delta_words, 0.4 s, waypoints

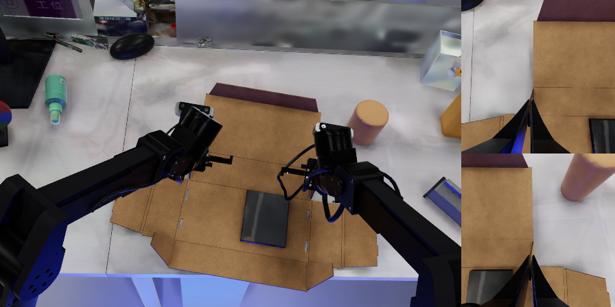R 241 792 425, 7 85 52, 99 1 -15, 2. L -22 791 469, 9 81 58, 99 -1 -15, 2. Camera 857, 6 86 51, 100 -7 0

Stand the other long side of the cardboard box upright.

R left 1 up 6 near 17 tipaway 19 tipright 3 close 2 L left 1 up 6 near 20 tipaway 19 tipright 3 close 2
